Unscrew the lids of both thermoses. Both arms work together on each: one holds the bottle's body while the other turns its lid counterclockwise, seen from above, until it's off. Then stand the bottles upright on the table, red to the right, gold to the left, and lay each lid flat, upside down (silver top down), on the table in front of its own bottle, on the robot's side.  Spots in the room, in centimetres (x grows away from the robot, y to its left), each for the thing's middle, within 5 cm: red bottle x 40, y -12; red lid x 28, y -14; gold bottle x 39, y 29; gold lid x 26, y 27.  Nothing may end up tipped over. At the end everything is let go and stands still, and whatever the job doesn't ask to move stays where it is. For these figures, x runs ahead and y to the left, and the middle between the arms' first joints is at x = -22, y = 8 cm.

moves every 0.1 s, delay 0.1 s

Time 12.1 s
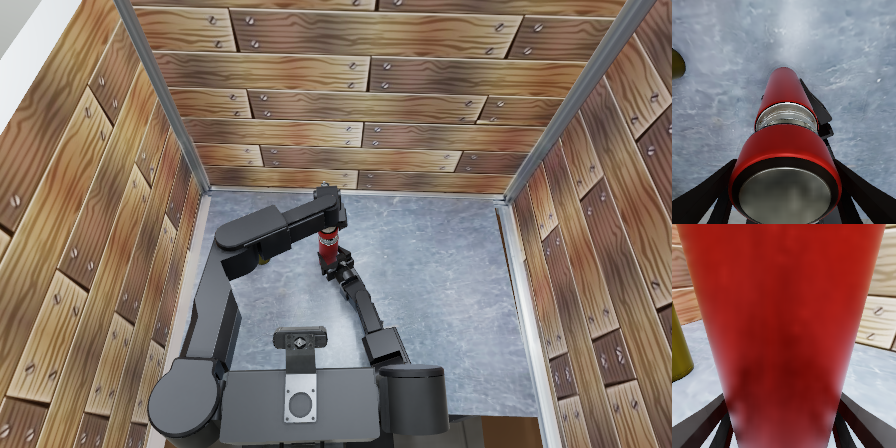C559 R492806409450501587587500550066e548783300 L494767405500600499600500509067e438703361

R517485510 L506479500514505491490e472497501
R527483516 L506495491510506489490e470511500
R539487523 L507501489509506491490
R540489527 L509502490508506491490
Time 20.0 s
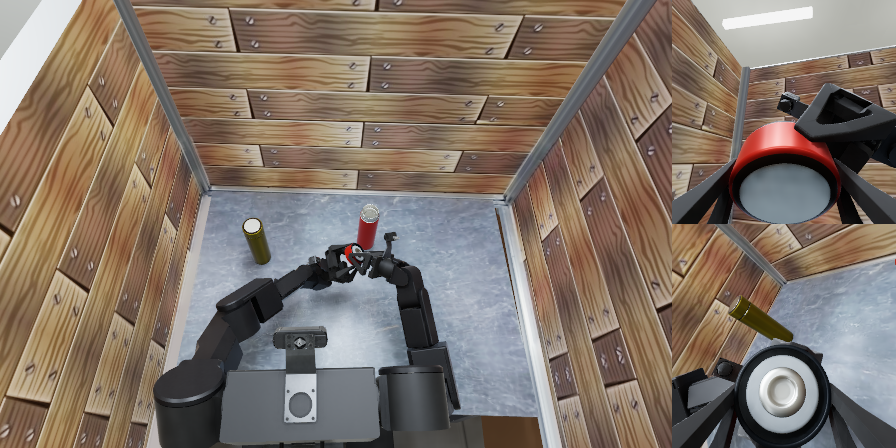C559 R514767383424534555561567543065e574778287 L517766384570430513518500402067e430756339

R498499505500500500460
R499499504500501500460
R499500503 L501499498500500500534
R500500502 L501499498500500500534
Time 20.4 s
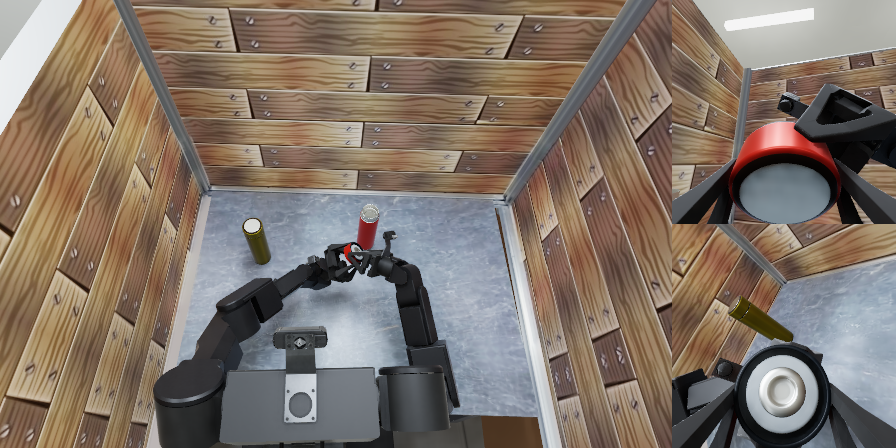C559 R514767384424534555561567543065e574777288 L516766385570430514519499402069e430756339

L501499497500501499530
R499498499 L499502500500500500509
R499498499 L500502501
R500498499
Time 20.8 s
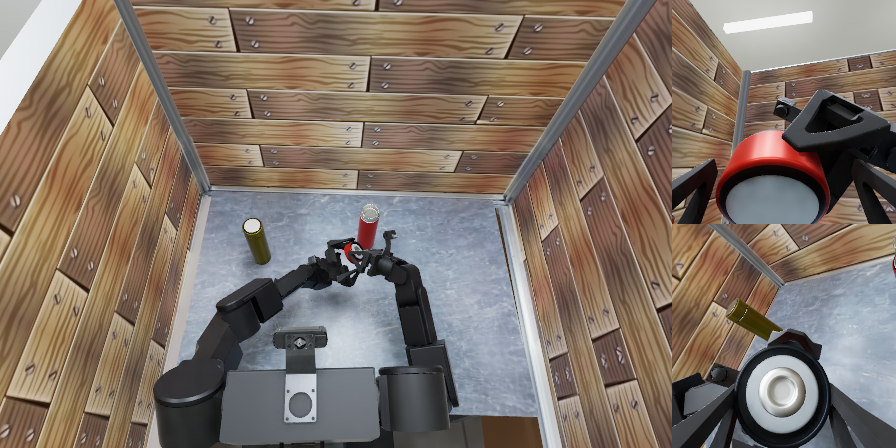C559 R514767385424534556561567542065e574778289 L517765384569429513518500402100e430757339

hold
R509498502500500497490 L491510498
R518496504500501495490 L481519497
R519509508501504490490 L472527500497494504500
R520525509501507485490 L465529505494488506500e465522475
R510523505499504490490 L467517504495490502500e470519477
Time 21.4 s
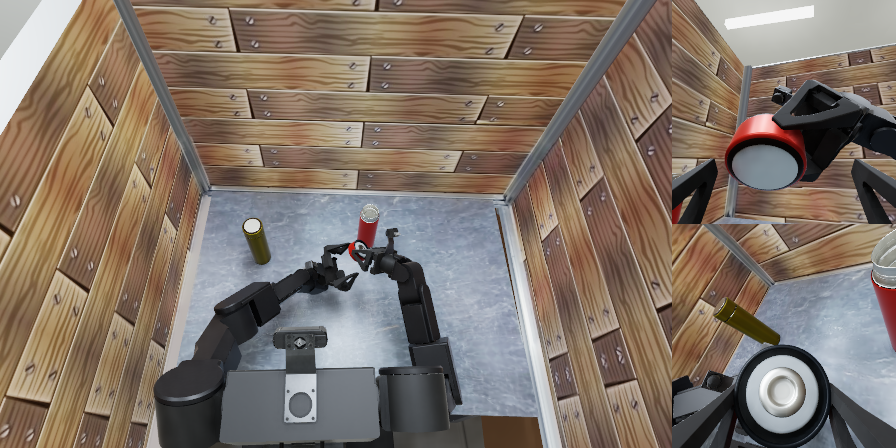C559 R518768387430540559569560541065e576776290 L512772383571431517522498402100e427759337

R508529502497504490490 L474505505496489501500
R512536505498506486490 L478499508496487503500
R509530502497504490490 L480495503497491499500
R509531502497504490490 L474504502496490501500
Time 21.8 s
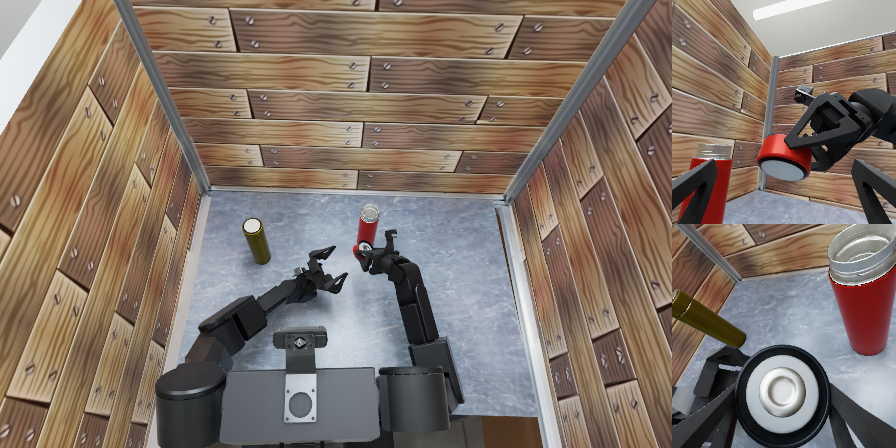C559 R522777391442550564580547536065e576776290 L503777384570437533537492407100e417766327

R513535504498506486490 L474506507494486504500
R509531501497504490490 L477499503496490501500
R509531501497503490490 L476500502497490501500
R513536504498505486490 L475502507495486503500
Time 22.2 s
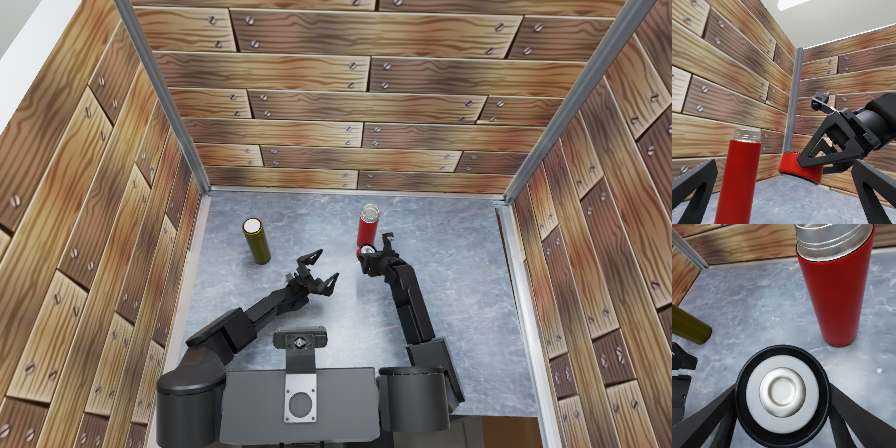C559 R525787394455558568589534530065e576776291 L495781385567443549551488415100e409770319

R509532501497504490490 L478500504496489501500
R508532501497504490490e493504500 L476503502496490502500
R512535504499506486490 L474503507495486503500
R506531502497505491490 L476500504497490501500e490507479
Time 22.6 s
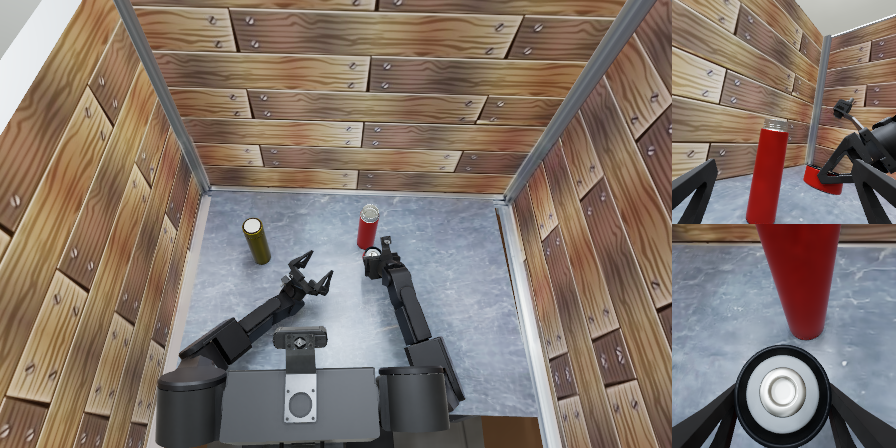C559 R532798396473565571596516523065e576776291 L488784387560451564566484426100e405773312

R501532501497503492490 L477502503496490502500e491507479
R507533505499505489490 L474503507495486504500
R506530503497504492490 L479499503497490501500
R500531499497501496490 L475502504496489502500
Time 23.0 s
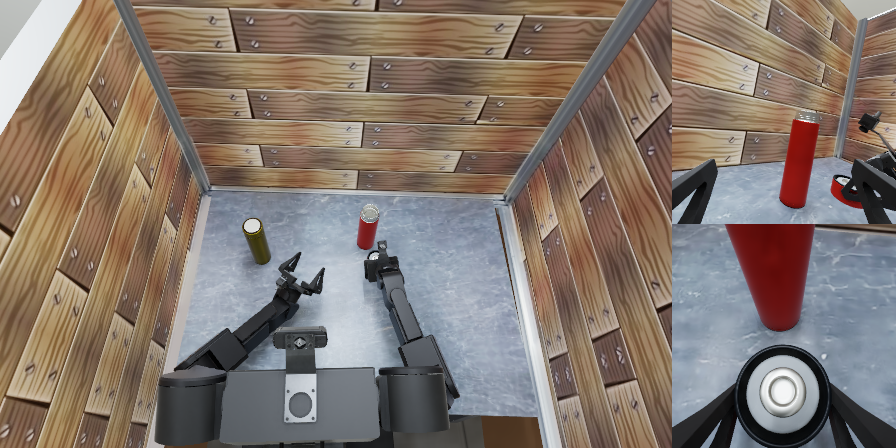C559 R535810398487569572599502516065e573777293 L480787389551459576577483439100e403776304

R501531501 L470505507494484504500
R501531499 L466505506494483504500
R500526497 L468506505494484504500
R499517498 L467505506494483504500
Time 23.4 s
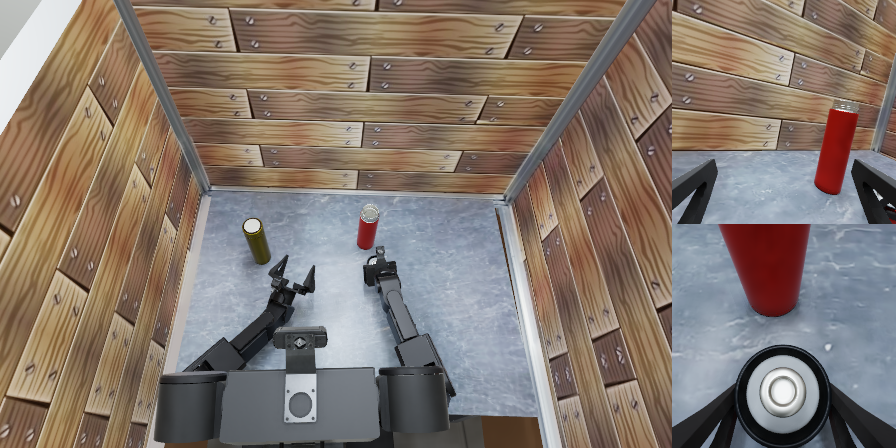C559 R535820399489569571599500515065e571778294 L470791391535470589589483459100e402778297

R498514498 L467504506494483504500
R498509499 L470504505494484504500
R498505499 L471504506494484504500
R497501500500500500536 L473504506494484504500e511507489
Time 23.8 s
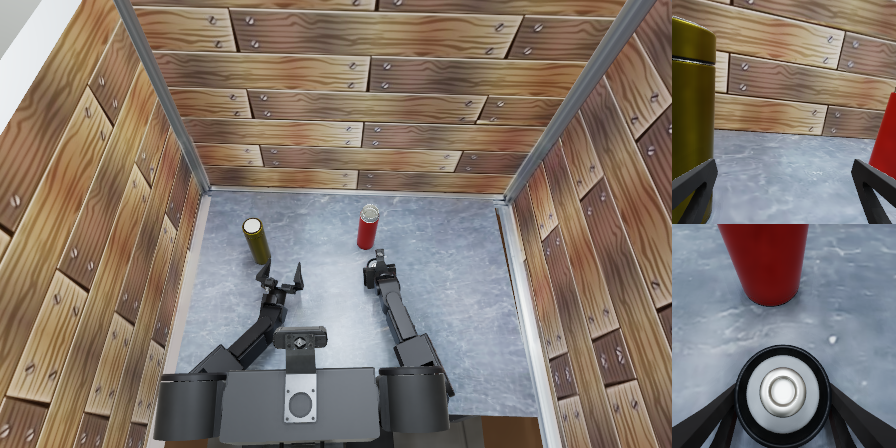C559 R536824398490570571599500515065e570778294 L456796393514483598598488484100e402779292

R497501499500500500536 L475504506494484504500e514507491
R497502499500499500532 L484502503497489500500
R499502499500500499511 L486500503498491501500
R500502499 L481504504496489503500
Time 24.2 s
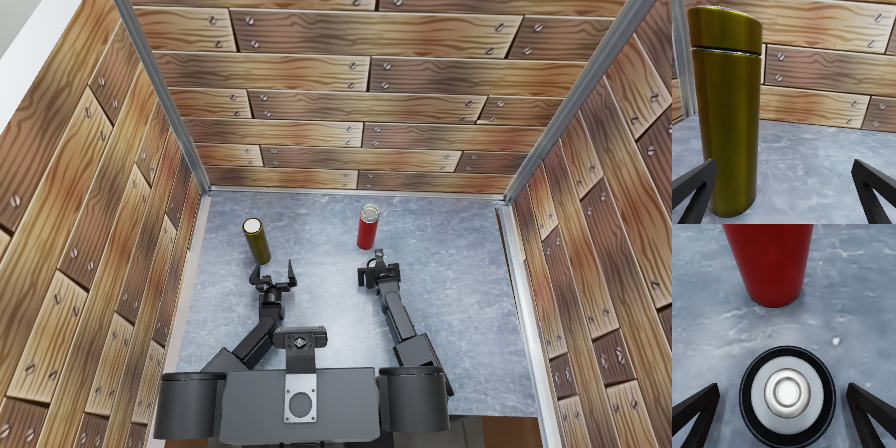C559 R535823399489569571599500515099e570778294 L448799394496491600600492503100e406781289

R500502499 L482503504496490503500
L485503505497492502500
L487502505498493502500
L488502504498494502500
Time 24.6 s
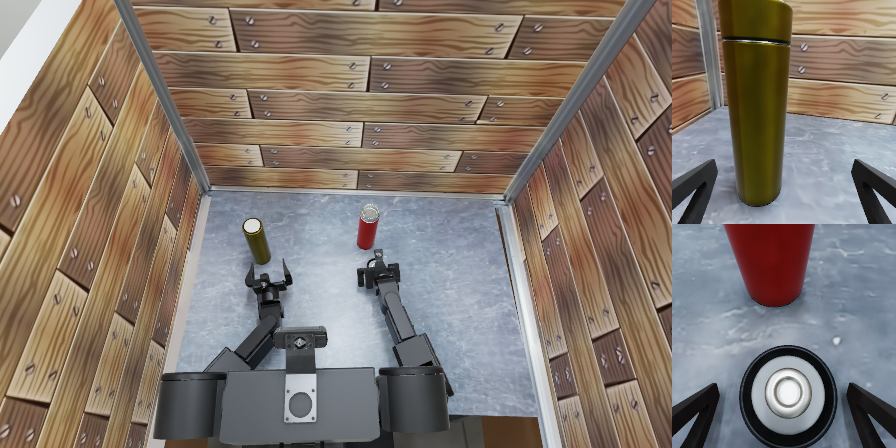C559 R535824398490570571599499515099e570778294 L443801394484497599599496516100e408782289

L491499505499495501500
L491498506499495501500
L491497507499495501500
L490497507500495502500
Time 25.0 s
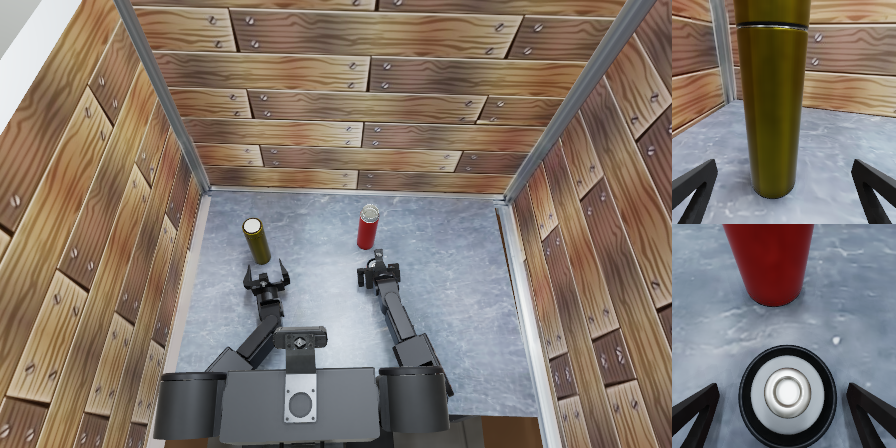C559 R535824398490570571599499515099e570778294 L440803394478500598598498522100e409782290

L491497506500496501500
L494497505
L496496504
L496495504
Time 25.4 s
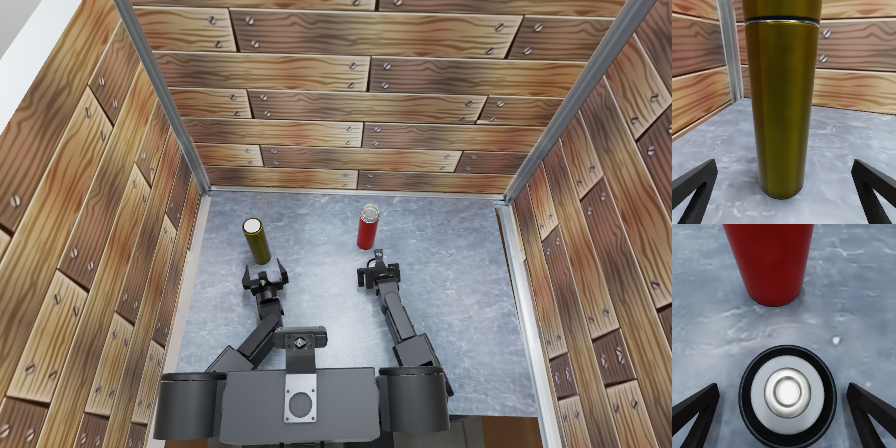C559 R535824398490570571599499515099e570778294 L438804394475501597597500525100e410782290

L496495504
L496495504
L496495504
L498496504
L499497503
hold
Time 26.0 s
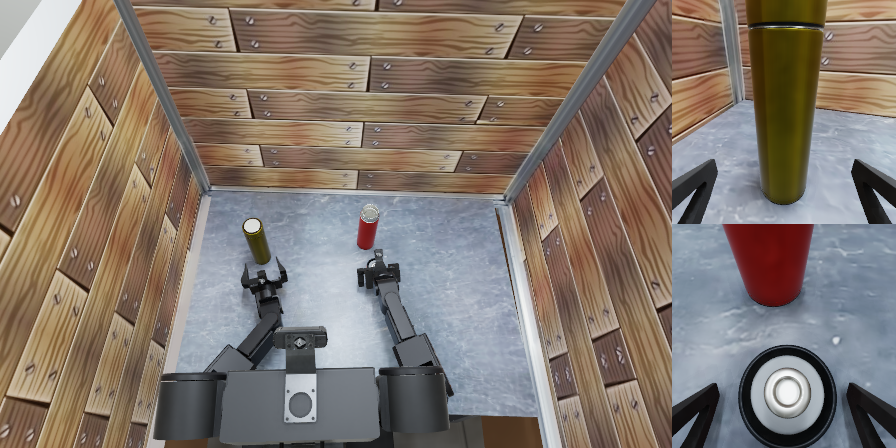C559 R535824398490570571599499515099e570778294 L437803395474501597597500526100e410782291

hold
hold
R500491498 L498502510
R500482496 L495504519
R499466497 L492505527
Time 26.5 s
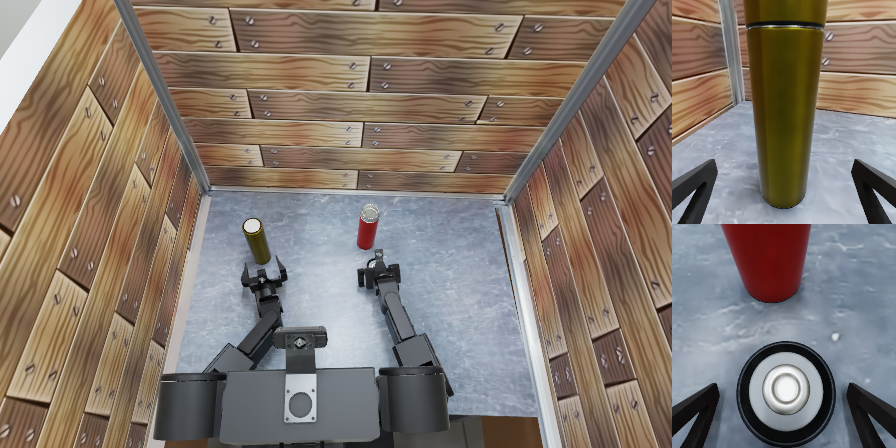C559 R535823398490571570599499514099e570778294 L437803398474500597597500526100e410782293

R498460494501499501500 L491507529
R500469494 L493508519
R498469497500500500500 L494507517
R493468496496501499500 L494508519
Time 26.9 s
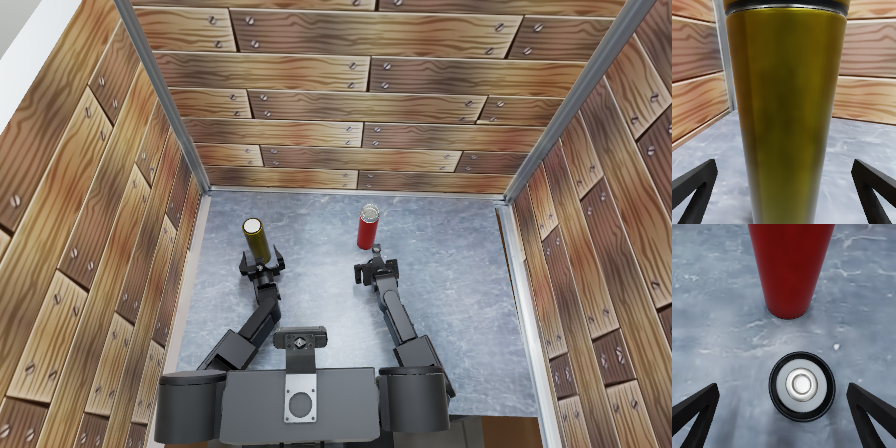C559 R532812396489572568599501516099e570778293 L434804407474499597597500526100e411780301

R490466501 L495507518
R483464506499499500500 L495503514
R478465505495499499500 L496506510
R475466509498498501500 L497506507
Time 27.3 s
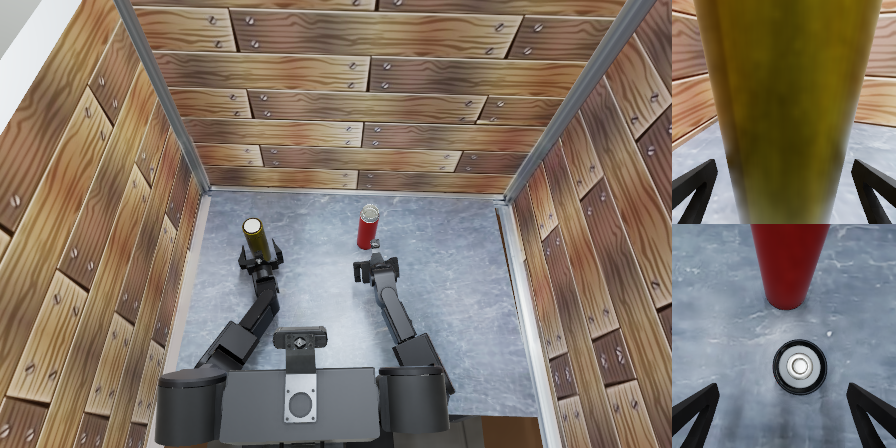C559 R530805393493579561599498513099e570778296 L432805414474499597597500526100e412778306

R474466508498498501500 L498503504
R477469504494500500500
R477470507497499501500 L500502499
R475468508498498500500 L500502499
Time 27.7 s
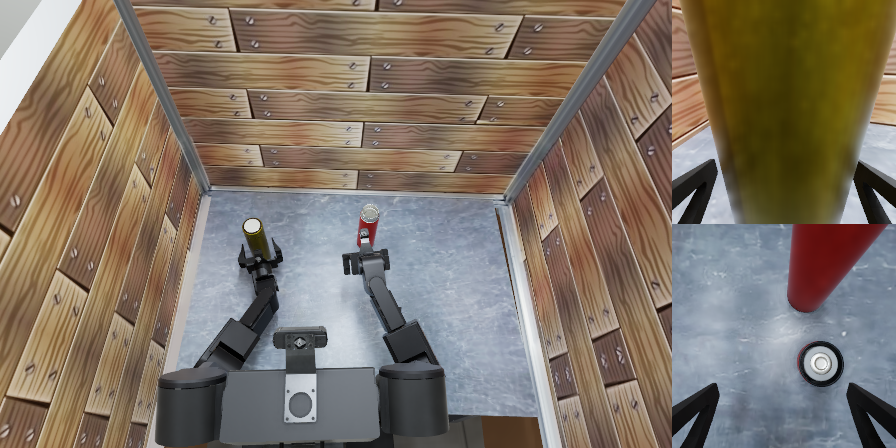C559 R521795394493585553599500514099e564777305 L431806415473500596596500527100e413778307

R477470504494500499500
R477471506497499500500
R475469507497499501500 L500501499500500500460
R478472503493500499500e550416581 L500501499500500500460
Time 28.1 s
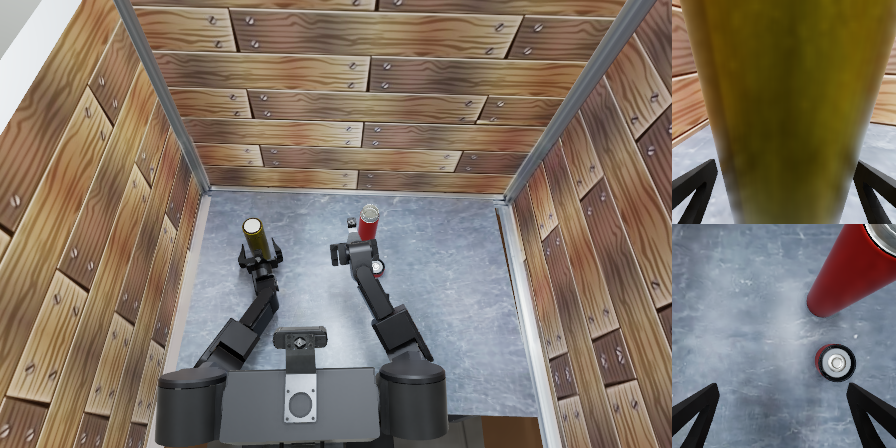C559 R509786394491589544599504513099e559771317 L431806415474500596596500526093e413778307

R497471509498497490500 L500501500500500500460
R492469509498497493500 L500501500500500500460
R473479497492498499500 L500501499500500500460
R481477503496496496500 L500501500500500500460
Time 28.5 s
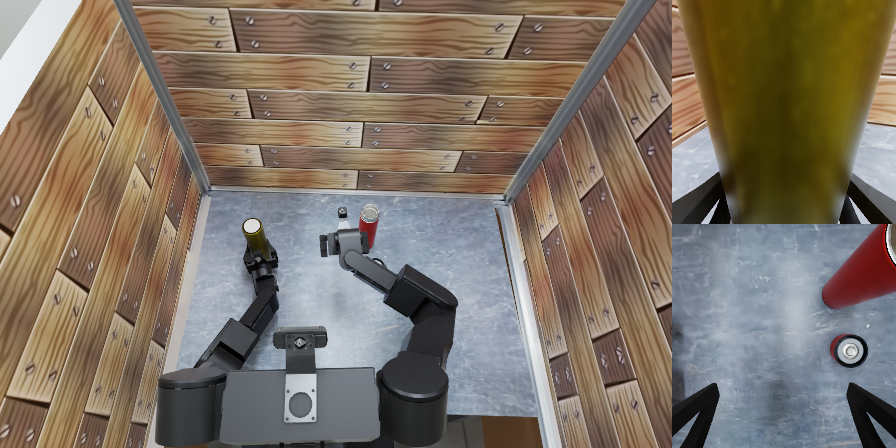C559 R503778394494594534599502512099e569745342 L432806415474500596596500526065e413778307

R482472508497499498500
R477478503493500499500
R478481503495498498500
R476479505495500499500e476461521 L505495496
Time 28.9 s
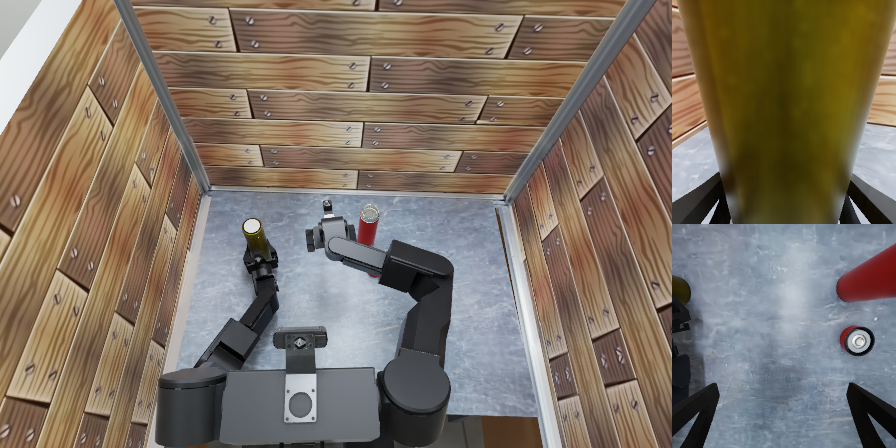C559 R493769395496597526599501514099e562727354 L432806415474499596596500526065e413778307

R474485502492501498500e471461519 L510489492
R477484506497499497500 L513487492
R473486504496499499500 L525488487502502500490
R473492501493501499500 L533488483502502500490
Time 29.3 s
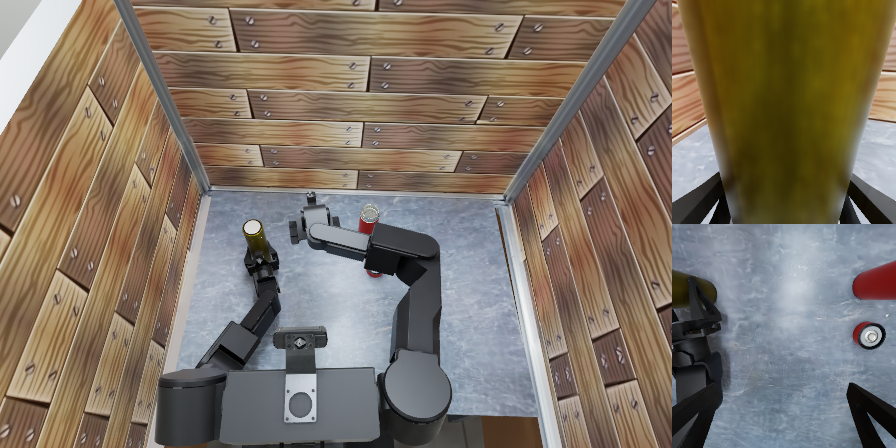C559 R483763395497598517599501515099e551714361 L433806412471503596596501529065e414779305

R476491504494501499500 L537487484503503499490
R472490503496500499500 L538489483503503499490
R476495503496501499500 L532490484503502500490
R478498502496501499500e473482504 L530489486503502500490e517507489
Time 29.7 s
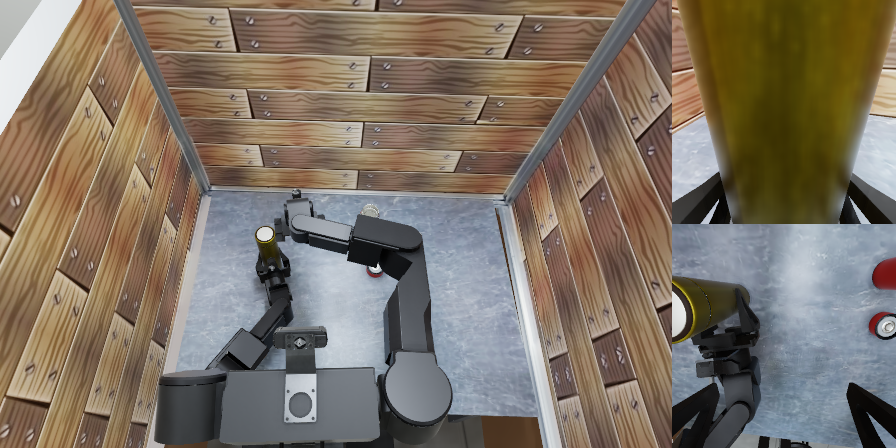C559 R473761394498600509599501514099e541709363 L443805406472503596596501528065e418781302

R487496502e483481503 L522489491503502499490e513505492
R493494506500501498500 L517491492502500498490
R491496503498501499500 L511491493
R489499501 L515489494503501500490
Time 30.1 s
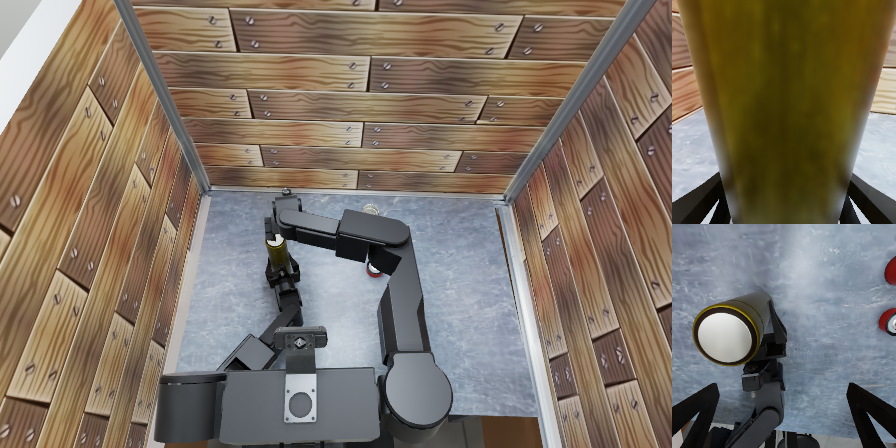C559 R466761394500600504599500513099e532704364 L451805401472503596596501528065e424783298

R488497499498499500500e487485500 L517489494503502499490
R493497501e491482501 L515489495503502499490
R499494506 L510490497503501500490
R497496503500500500500 L510490497503501500490
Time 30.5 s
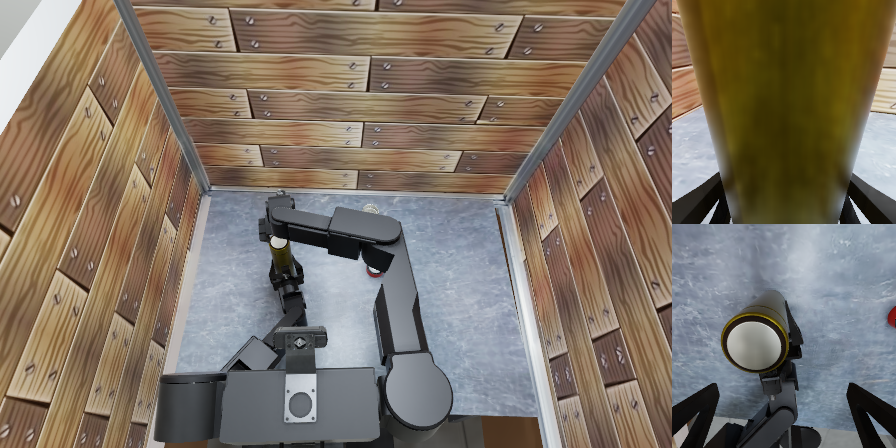C559 R462761394500600501599500514099e527700364 L454805399472503596596501528065e426784297

R495499500 L511490496503501500490
R493498500498500501500e490484499 L512490496503501500490
R493498499e490481499 L512490496503502500490e500499502
R500493506502500498500 L510490498503502500490e498499504
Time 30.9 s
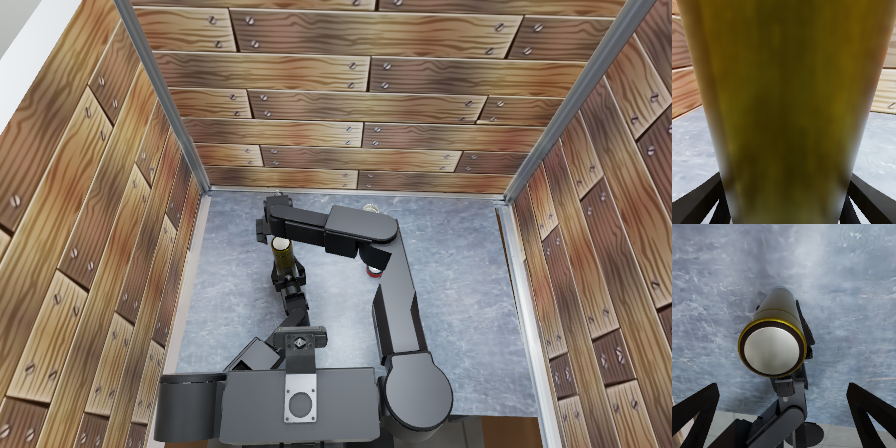C559 R460762392499600498599502513099e525698364 L457805398472502596596501528065e427784297

R500495504 L506490500502502500490
L501488502503501500490
L502488503504501500490
R499498499 L501489503503501500490
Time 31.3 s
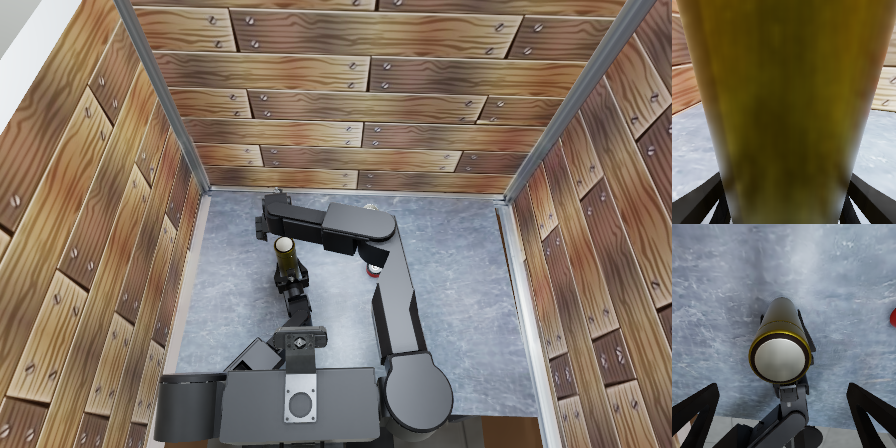C559 R460761394500600500599500513099e523695364 L459805397473503596596501527065e427784297

R499498499 L501490503
R500498500 L501490503
R500498500 L499493503
L498496502
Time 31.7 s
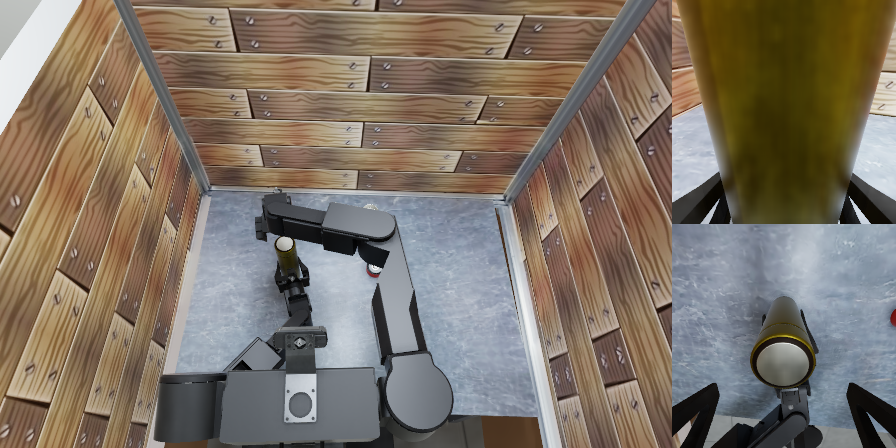C559 R460761394500600500599500513099e523695364 L459803397473502596596500527065e427784297

hold
hold
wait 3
R500510500
R500521500
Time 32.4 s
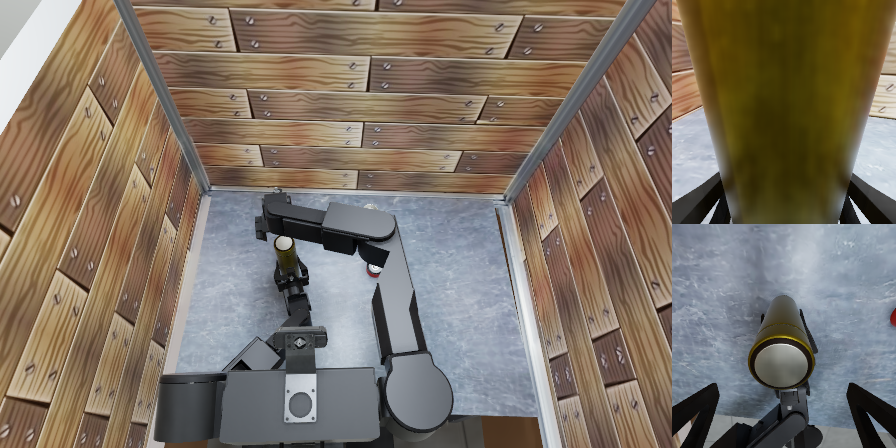C559 R460761394500600500599500513099e523696364 L459803398473501596596500527065e427784298

R499532498
R499541495
R499534495
R499525496
